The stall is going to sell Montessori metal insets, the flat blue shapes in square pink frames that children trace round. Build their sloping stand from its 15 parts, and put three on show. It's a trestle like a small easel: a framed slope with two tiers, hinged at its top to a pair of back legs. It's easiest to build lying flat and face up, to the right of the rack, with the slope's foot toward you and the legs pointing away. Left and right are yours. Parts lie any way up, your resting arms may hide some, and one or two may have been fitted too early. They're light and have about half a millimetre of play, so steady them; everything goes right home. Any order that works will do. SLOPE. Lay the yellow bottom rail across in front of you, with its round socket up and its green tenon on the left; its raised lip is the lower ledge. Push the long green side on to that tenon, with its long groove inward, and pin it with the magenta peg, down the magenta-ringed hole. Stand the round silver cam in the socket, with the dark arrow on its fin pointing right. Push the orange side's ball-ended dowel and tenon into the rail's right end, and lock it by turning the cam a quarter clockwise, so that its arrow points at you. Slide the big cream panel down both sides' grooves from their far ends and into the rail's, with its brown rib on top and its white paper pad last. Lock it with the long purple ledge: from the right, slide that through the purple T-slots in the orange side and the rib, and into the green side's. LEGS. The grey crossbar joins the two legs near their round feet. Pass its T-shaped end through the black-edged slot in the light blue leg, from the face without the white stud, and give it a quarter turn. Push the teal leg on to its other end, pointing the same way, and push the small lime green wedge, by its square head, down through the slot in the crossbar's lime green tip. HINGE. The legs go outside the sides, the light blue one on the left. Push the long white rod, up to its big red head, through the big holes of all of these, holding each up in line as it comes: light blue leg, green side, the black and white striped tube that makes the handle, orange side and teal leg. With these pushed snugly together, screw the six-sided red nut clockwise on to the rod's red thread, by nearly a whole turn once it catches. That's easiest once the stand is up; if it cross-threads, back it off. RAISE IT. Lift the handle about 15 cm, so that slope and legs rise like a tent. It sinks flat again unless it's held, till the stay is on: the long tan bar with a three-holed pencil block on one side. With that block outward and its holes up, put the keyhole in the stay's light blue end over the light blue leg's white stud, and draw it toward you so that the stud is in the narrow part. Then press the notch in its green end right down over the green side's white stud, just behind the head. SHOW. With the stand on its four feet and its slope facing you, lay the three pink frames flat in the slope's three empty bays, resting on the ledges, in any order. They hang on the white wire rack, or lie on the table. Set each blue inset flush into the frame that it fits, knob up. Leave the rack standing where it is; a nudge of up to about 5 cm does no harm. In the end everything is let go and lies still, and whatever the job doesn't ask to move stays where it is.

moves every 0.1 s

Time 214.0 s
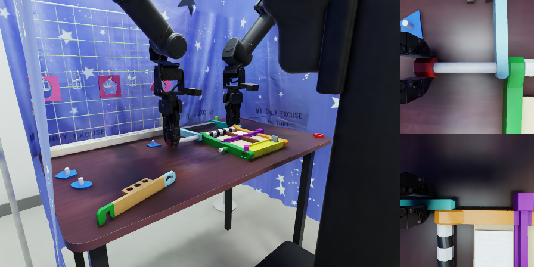C516 R537565512502600496421500438016e586434516 L473564452500600501562501421032e451437405

L516501514
L513501512
L508500508
L505500505
L502501503
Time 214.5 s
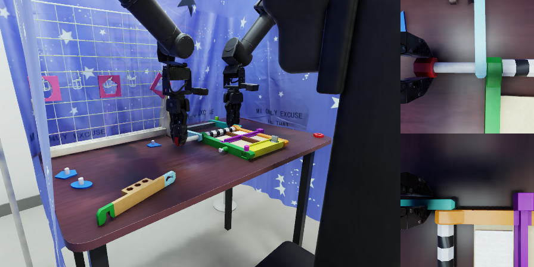C516 R537565512502600496421500438016e586434516 L478564456500600501562501421032e454438410

L500501502
hold
hold
L501500501
L502500503
L505500505
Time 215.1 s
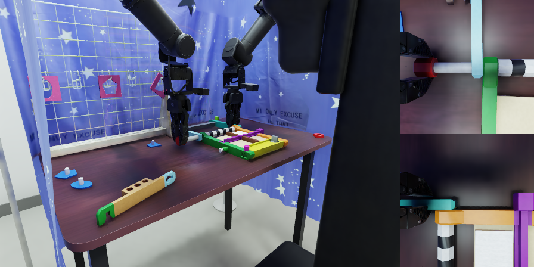C516 R537565512502600496421500438016e586434516 L479564457500600501562501421032e454439412

L508500507
L510500509
L513500512
L517500515
L515500513
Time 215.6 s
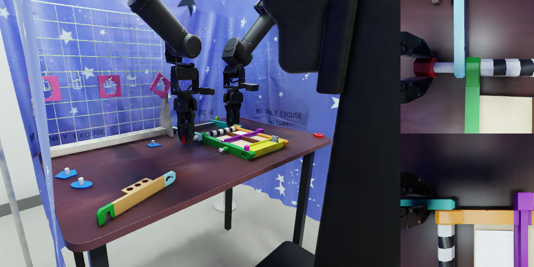C516 R537565512502600496421500438016e586434516 L485565461500600500562500421032e457440416

L514500512
L514499513
L512500511
L511500510
L510500509
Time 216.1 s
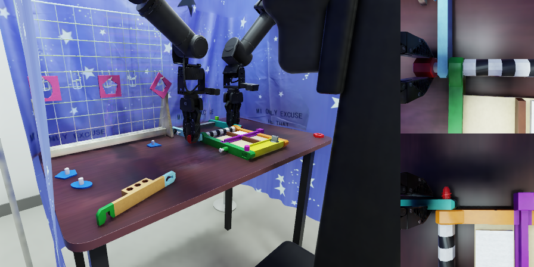C516 R537565512502600496421500438016e586434516 L490565465499600500562500421032e461442421

L510499509
L503499504
L503499504
L503499504
L503499504
L503499504
L503499504
L503499504
L503499504
L503499503
L503499503
L503499504
L503499504
L503499504
R500500500500500500515 L503499504501500499516
R500500500500500500515 L503499504501500499516
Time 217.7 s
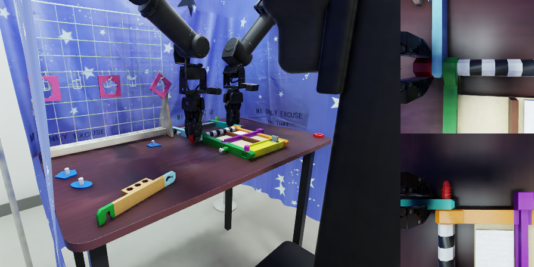C516 R537565512502600496421499438021e586434516 L492564466500600501562501421036e461442422

R500500500500500500513 L503499503501500499513
R501500502500500499506 L497501497499500501506
R501500502 L498501498
R501500502 L498501498
L498501498
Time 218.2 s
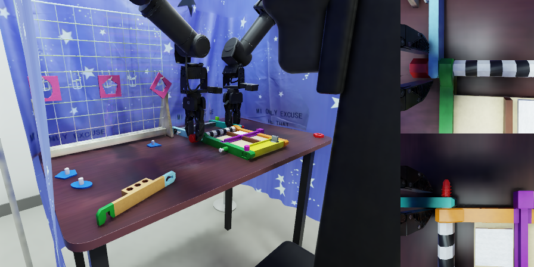C516 R537565512503600496421499438030e585434516 L492564467500600501562501421046e462442423

L499501498
hold
hold
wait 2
R500488501500500500517 L500489500500500500540
R500475501500500500517 L500478500500500500540
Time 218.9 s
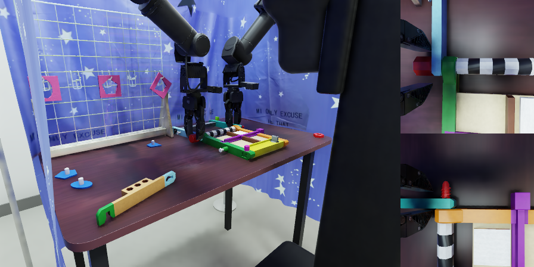C516 R537563512503600496421500438037e587433516 L492562466500600500562500421064e461441422

R496464500500504502513 L498477498501502500538
R494460498499508503506 L497482493501504499521
R491473492496521505500 L490492469499512498509
R487488486494532507500 L484498449498520497500
R489498478489541507500 L477503423497526495500
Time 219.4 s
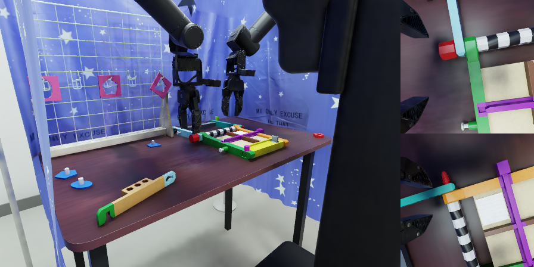C516 R533551508493599489404490472047e598426518 L487557452504600500542498409093e455431411

R487499472485548508500 L473504410497531494500
R487500471482550506500 L469504397497533493500
R494500480488528502500 L480502432497519495500
R492500482487528502500 L478502428497520495500
R487499479482539502500 L473502416501532492500
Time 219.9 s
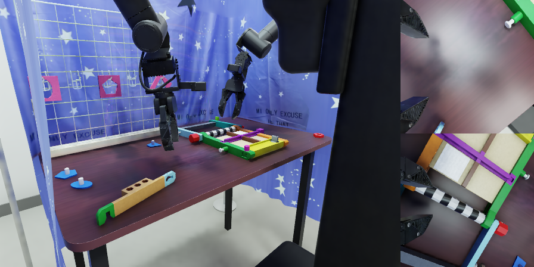C516 R527550496472593476413486547047e610434520 L476559413514599494489496401093e448419387

R489500476479540501500 L465505392498532492500
R491506481483529500500 L467503405499528493500
R494514487487520500500 L471502416499525493500
R498514494494510500500 L479502440499518495500
R501511498498502500500 L485501459499511497500
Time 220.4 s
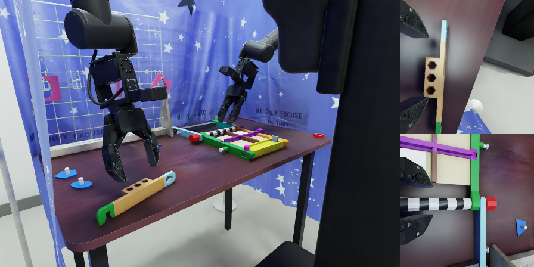C516 R524554489460586469438500579047e614443519 L463561373521597487446500416093e449414380

R499504500 L494500481500506498500
R500502500 L498500493
hold
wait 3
R498504499500501499500 L501505501
R497508498 L502510501
